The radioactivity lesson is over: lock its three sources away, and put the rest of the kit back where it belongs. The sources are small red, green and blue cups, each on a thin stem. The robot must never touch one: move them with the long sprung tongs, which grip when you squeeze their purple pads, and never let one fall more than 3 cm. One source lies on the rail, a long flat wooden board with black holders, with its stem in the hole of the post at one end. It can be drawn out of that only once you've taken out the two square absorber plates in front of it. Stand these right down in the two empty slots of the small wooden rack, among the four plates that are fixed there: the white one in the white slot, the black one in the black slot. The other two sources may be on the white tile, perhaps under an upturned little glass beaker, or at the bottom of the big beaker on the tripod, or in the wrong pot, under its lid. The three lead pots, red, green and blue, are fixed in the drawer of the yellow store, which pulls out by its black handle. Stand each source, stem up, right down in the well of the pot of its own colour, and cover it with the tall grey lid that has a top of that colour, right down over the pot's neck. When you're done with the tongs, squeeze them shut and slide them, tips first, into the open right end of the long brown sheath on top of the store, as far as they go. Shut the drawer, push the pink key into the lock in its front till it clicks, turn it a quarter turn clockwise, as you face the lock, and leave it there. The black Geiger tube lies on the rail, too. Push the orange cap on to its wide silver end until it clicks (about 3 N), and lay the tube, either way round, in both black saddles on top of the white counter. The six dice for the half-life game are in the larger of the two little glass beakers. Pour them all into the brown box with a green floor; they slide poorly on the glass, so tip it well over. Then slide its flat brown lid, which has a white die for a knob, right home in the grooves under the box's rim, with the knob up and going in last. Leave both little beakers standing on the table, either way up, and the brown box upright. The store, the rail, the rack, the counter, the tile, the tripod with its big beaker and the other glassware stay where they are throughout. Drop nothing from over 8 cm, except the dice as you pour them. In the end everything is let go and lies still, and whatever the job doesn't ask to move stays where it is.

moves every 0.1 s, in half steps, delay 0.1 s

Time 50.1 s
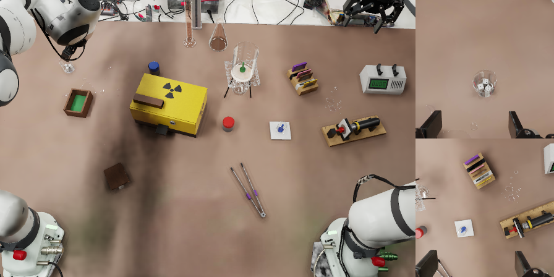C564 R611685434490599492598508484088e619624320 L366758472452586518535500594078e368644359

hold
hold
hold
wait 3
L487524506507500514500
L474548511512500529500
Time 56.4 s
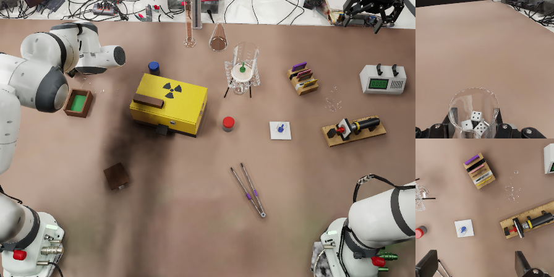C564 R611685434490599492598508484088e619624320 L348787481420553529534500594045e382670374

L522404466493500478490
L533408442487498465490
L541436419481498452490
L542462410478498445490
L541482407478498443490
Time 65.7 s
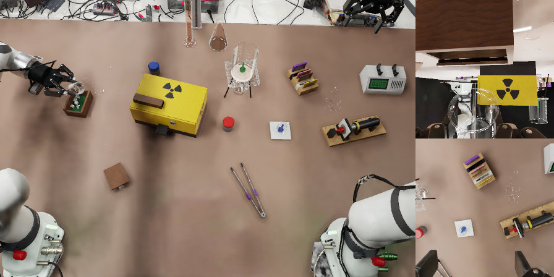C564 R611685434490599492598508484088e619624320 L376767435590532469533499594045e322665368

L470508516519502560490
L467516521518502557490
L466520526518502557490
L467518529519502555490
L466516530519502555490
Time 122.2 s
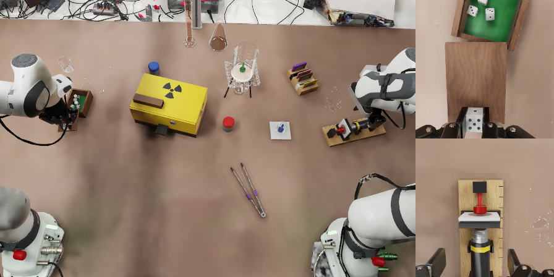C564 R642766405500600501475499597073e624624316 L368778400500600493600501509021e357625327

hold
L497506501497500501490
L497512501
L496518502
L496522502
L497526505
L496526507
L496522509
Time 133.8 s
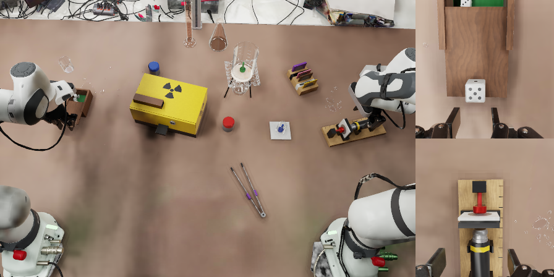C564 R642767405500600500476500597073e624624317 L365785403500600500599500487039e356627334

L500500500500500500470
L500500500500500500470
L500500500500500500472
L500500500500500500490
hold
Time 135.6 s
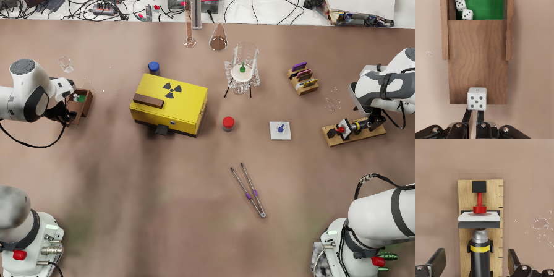C564 R642767405500600500476500597073e624624317 L365783407500600502599500487009e356627334

L510508551
L511512553
L511518550
L511520545
L512522541
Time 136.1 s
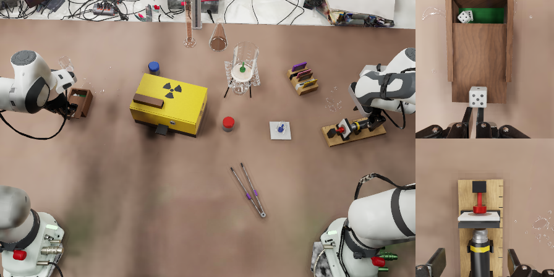C564 R642767405500600500476500597073e624624317 L366781413500600502599500487009e356628335

L510522535
L510522533
L510520533
L510520533
L509520527
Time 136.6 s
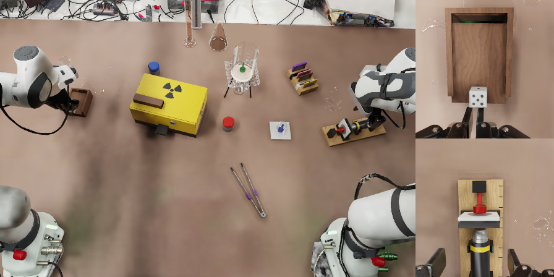C564 R642767405500600500476500597073e624624317 L366781418500600502599500487009e357629338

L509520520
L507520514
L507520512
L507518512
L507518512
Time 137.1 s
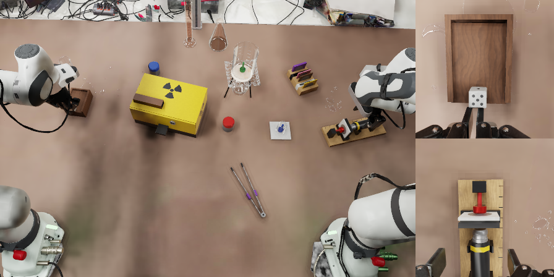C564 R642767405500600500476500597073e624624317 L366781419500600502599500487009e357630340

L507518512
L505514510
L503510507
L501502503
L499496502
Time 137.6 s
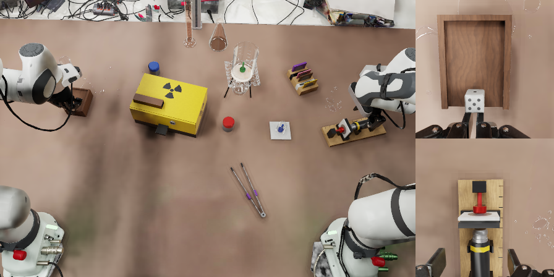C564 R642767405500600500476500597073e624624317 L367784420500600499599500486009e357632343

L498494499
L498494499
L498494499
L498494499
L498494499
L498494499
L498494499
L498494499
L499494497
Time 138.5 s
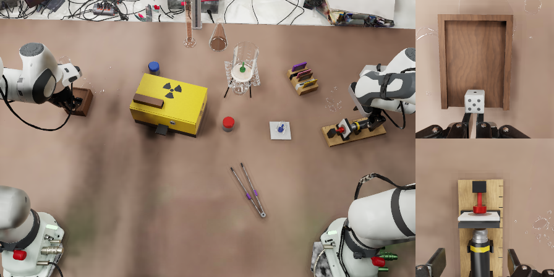C564 R642767405500600500476500597073e624624317 L367784421500600499599500487009e357632344

L499496497
L499498494
L499500494
L500502493
L499502494
L499502494
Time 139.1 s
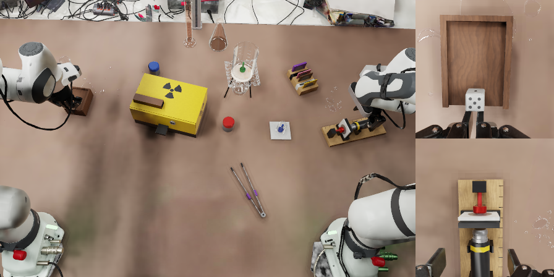C564 R642767405500600500476500597073e624624317 L367783421500600500599500487009e357632343

L500502496
hold
hold
hold
hold
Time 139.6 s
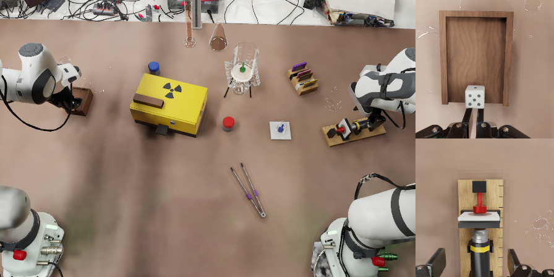C564 R642767405500600500476500597073e624624317 L367783420500600500599500487009e357631342

hold
L498462492
L496426481
L523420472500502500509
L552426464500502500509
L577444459501504498509
L594470458498504499511
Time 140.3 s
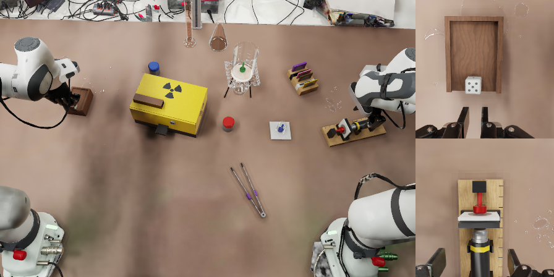C564 R642767405500600500476500597073e624624317 L370774419499600502599501486018e357627334

L598488459498504499511
L598496463497504498510
L571500475
L569500478498502499511
L574498479498502499511
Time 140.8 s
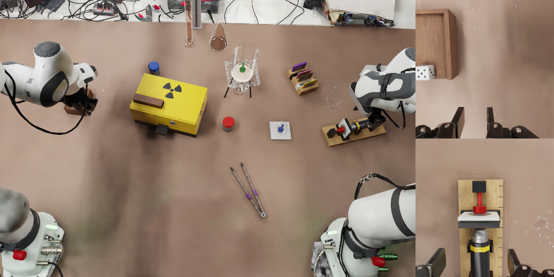C564 R642767405500600500476500597073e624624317 L387771412500600502599501483030e361626328

L586498475498502499510
L571498479
L574498481498504499510
L576498482500504500510
L587496480500504500509
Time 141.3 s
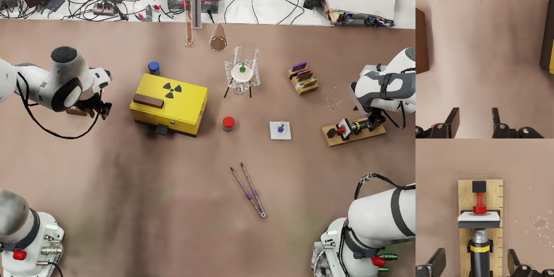C564 R642767405500600500476500597073e624624317 L400771407500600503598500482045e363626327

L573498487
L578498491500504500509
L579498492500504500509
L589500491500506500508
L574504496
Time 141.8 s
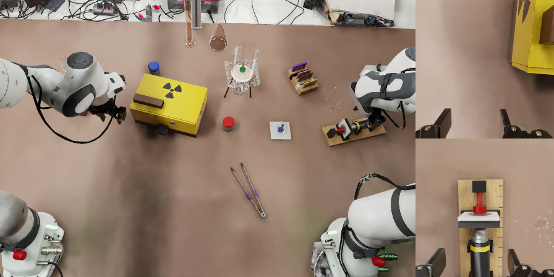C564 R642767405500600500476500597073e624624317 L414769402501600504598500480059e366626326

L580506495499506502504
L584510492499504502505
L595512490498504503500
L580512495
L584512492496506502500
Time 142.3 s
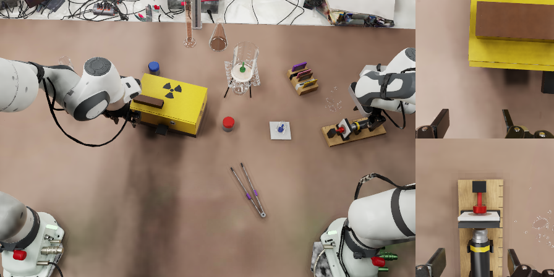C564 R642767405500600500476500597073e624624317 L427768398502600506598500478063e368626326

L587512494496506502500
L592512491496506502500
L580512495
L574514496
L565514499
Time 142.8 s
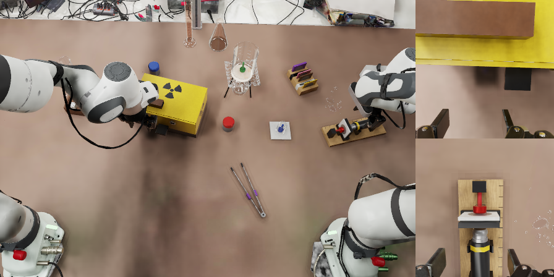C564 R642767405500600500476500597073e624624317 L441768395502600506597499476063e372628329

L559514500498504503500
L554512502
L547512502
L541512503
L536512504
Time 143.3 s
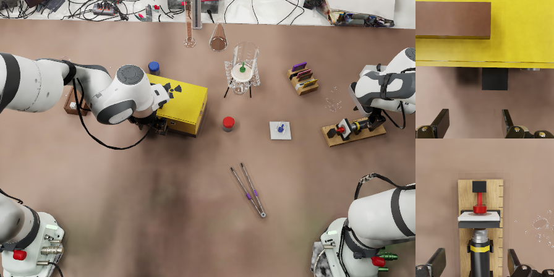C564 R642767405500600500476500597073e624624317 L449768393502600506597500474063e375629331

L534512506
L533512505
L533512505
L530512505
L524512506
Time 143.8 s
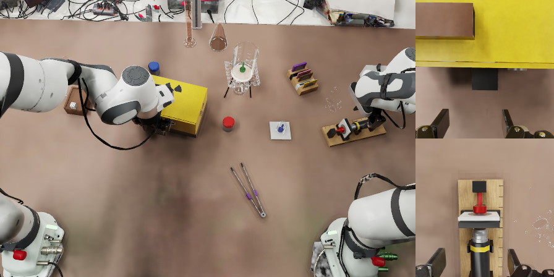C564 R642767405500600500476500597073e624624317 L452768392502600506597500474063e376630332

L519514508
L515514510
L513512509
L513512509
L512510508
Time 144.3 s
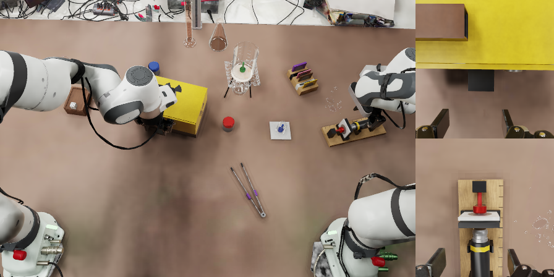C564 R642767405500600500476500597073e624624317 L454768392501600506597500474063e377630333

L506506506
hold
L496498502
L494494498
L495494497
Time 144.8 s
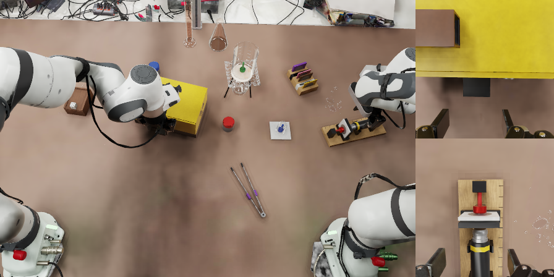C564 R642767405500600500476500597073e624624317 L455770393501600504597500474063e378632336

L496494495
L495494497
L495494497
L494494498
L494494498
L494496498
L495498497
L495500497
L497500498
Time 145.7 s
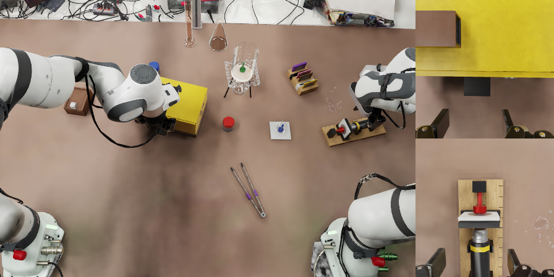C564 R642767405500600500476500597073e624624317 L455769393501600505597501474063e378632335

hold
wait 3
L503520509
L504536519
L507552526
L510562528
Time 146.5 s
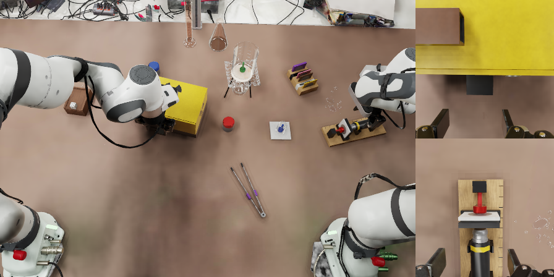C564 R642767405500600500476500597073e624624317 L454770393500600505596501473063e378632336

L515560524
L520556520
L521548519
L522540517
L522532514
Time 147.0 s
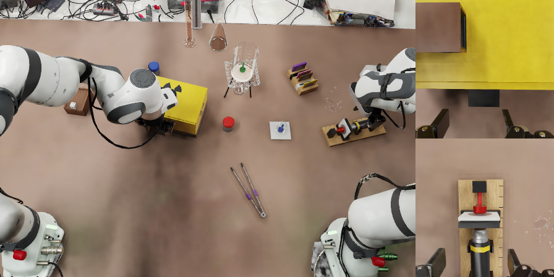C564 R642767405500600500476500597073e624624317 L453777395500600505596501473063e380634340

L522530514
L520532513
L520534513
L520538513
L520534513
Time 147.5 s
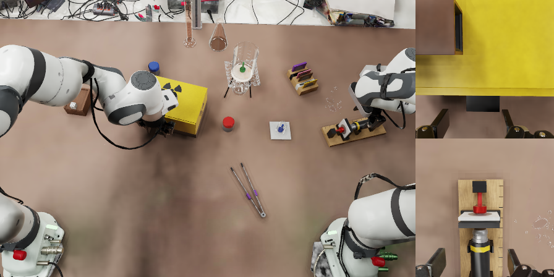C564 R642767405500600500476500597073e624624317 L453780395500600505596501473063e381636342

L520528513
L520522513
L520518513
L517516511
L512514508
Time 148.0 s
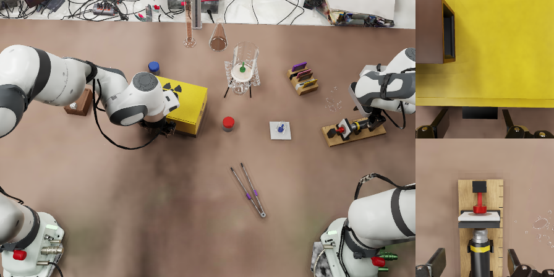C564 R642767405500600500476500597073e624624317 L455782396500600505596501473063e383637344

L505508503
hold
hold
L497494501
L497494498
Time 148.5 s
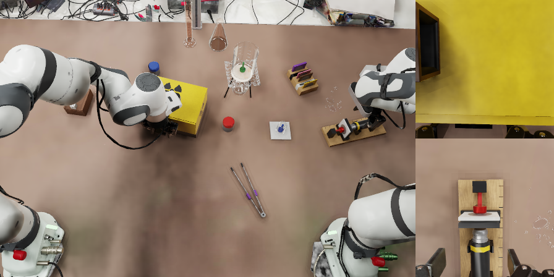C564 R642767405500600500476500597073e624624317 L456784397501600505597500474063e384639346

L497494498
L497494498
L497494498
L497494498
L497494498
L497494498
L495496497
L495498497
L494500494
L494500494
L496500495
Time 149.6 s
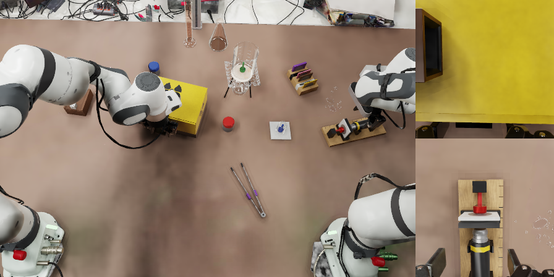C564 R642767405500600500476500597073e624624317 L456783397501600505596500474063e384639345

hold
hold
hold
hold
L500500500500502500460
L500500500500502500460
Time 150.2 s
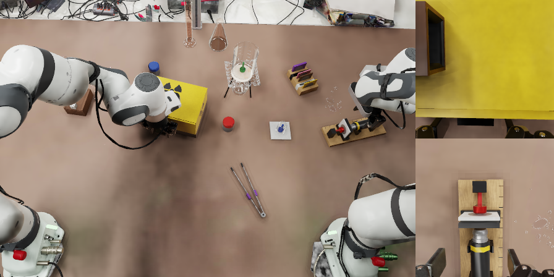C564 R642767405500600500476500597073e624624317 L456783397501600505596501474063e384639345

L500500500500502500460
L500500500500502500460
L499502502500500500460
L499502502500500500460
L499502502500500500460
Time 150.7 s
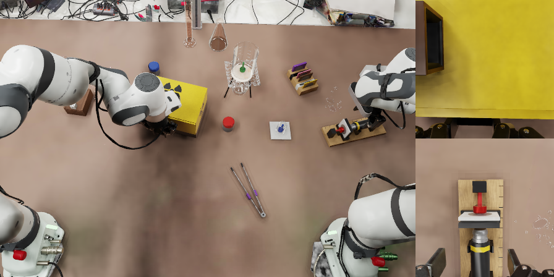C564 R642767405500600500476500597073e624624317 L456783397501600505596501474041e384638345

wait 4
L491502473
L482502443
L483502441
L477502421
L475502410
L478502424
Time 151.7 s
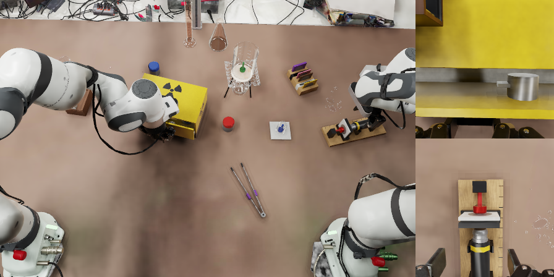C564 R642767405500600500476500597073e624624317 L454783390501600505596501474041e383636342

L476502415
L475502410
L479500426
L478500424
L479500429
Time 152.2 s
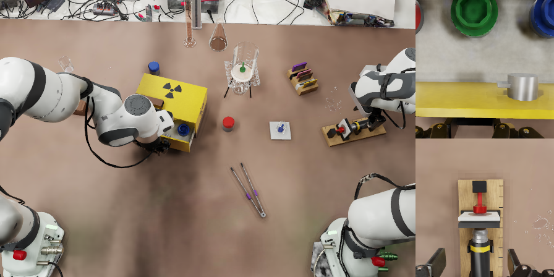C564 R642767405500600500476500597073e624624317 L450783377501600505596501474041e381633335

L480500432
L484500444
L487500451
L488500456
L489500462
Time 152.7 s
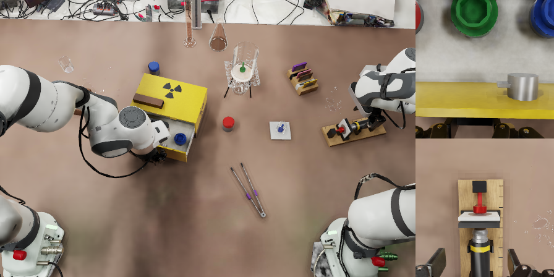C564 R642767405500600500476500597073e624624317 L448783368501600505596501474041e380630331

L491500466
L492500468
L491500470
L492500468
L492500468
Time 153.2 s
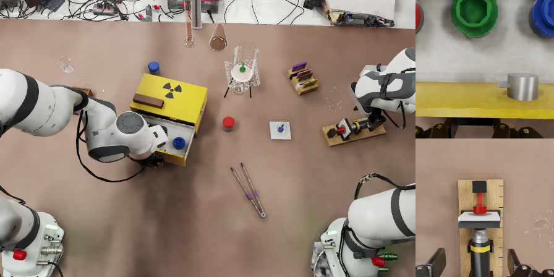C564 R642767405500600500476500597073e624624317 L447783364501600505596501474041e379629329

L492500471
L493500474
L493500474
L493500474
L493500474
L493500474
L493500474
L493500474
L493500474
R483524496 L495500485500500500524
R467550493 L498500496500500500524
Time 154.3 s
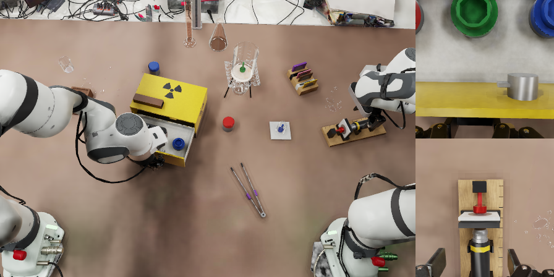C564 R642767405500600500475500597073e624624317 L446783363501600505596500474041e379629329

R463554495 L498500499500500500524
R469566499 L500500500500500500516
R481572507 L504496505
R491560511 L503468495
R497546512 L500440486
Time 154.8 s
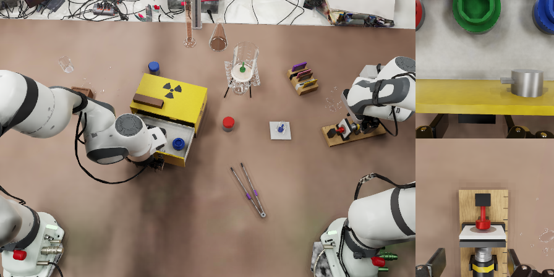C564 R638773402500600501476499597073e623625320 L446784363500600505596501473065e378629328

R497532515 L498420477
R496522517 L495424478
R495516518 L492424483
R497514515 L492434487
R500512512 L496442488
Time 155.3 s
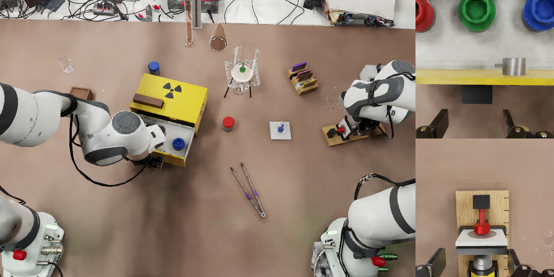C564 R637777402500600501476499597073e622626324 L445774360500600506596502473065e373625318

R502510508 L500450488
R504506505 L505458489
L507464485
R504496498 L508468484
R502494497 L509470482495500497500
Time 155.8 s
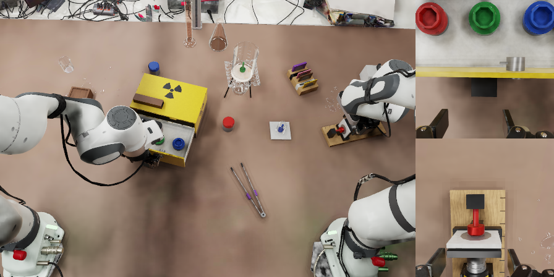C564 R637779404500600500475500597073e622627327 L444767360499600507596502473065e369623311

R500494496 L511468483496500495500
R499494497 L510468485
R498494496 L510474485
R498494496 L509480487
R498494496 L510486485
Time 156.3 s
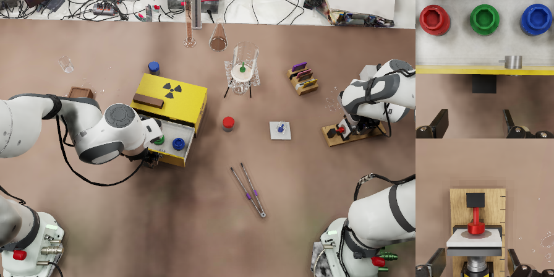C564 R637779404500600500476500597073e622627327 L444764360500600507596502473065e367623308

R498494496 L511488486495500497500
R498494496 L511488486495500497500
R498496496 L510490488
R499496494 L509490494
R499498494 L506494499
